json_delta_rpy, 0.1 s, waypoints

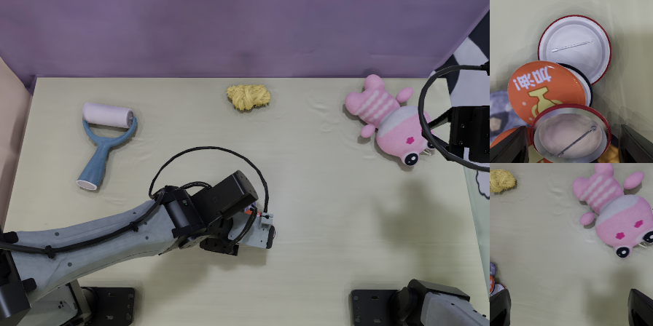R 260 -304 286, 44 25 -86, 12 -97 -22, 80. L 155 14 26, 4 -33 -94, -98 16 -10, 62. Camera 63 -12 744, 30 1 -95, 1 -100 -1

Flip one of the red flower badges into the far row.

{"right": {"position": {"x": 0.1, "y": 0.6, "z": 0.4}, "rotation": {"roll": 0.0, "pitch": -0.1, "yaw": -0.2}, "grip": 0.81}, "left": {"position": {"x": 1.2, "y": -1.1, "z": 1.1}, "rotation": {"roll": -0.6, "pitch": -0.5, "yaw": 0.1}, "grip": 0.58}}
